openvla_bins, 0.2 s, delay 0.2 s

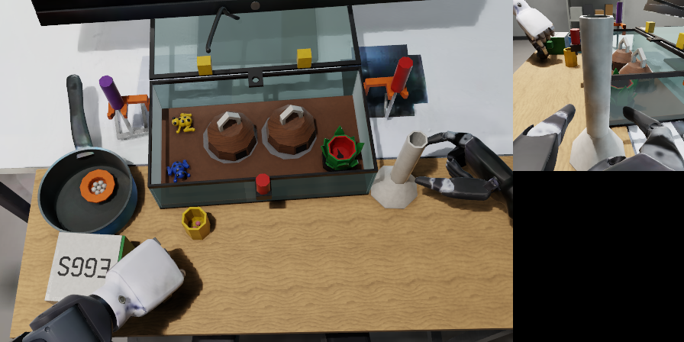R 250 -11 847, -98 3 22, 6 -91 41, 47, tips 17 86 173, 17 148 187, 0 93 117, -19 97 120, -36 103 117. L -152 179 853, -9 28 96, 75 -61 25, 36, tips -4 91 164, -3 146 176, 10 97 112, 24 100 112, 41 104 109. Camera 874, -4 -40 -91

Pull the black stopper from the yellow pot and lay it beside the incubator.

128 128 128 128 128 128 138 128 128 128 128 128 128 128 128 128 128 128 128 128 128 128 128 128 128 128 128 128 0 128 128 128 128 128 128 128 128 128 128 128 128 128 128 128
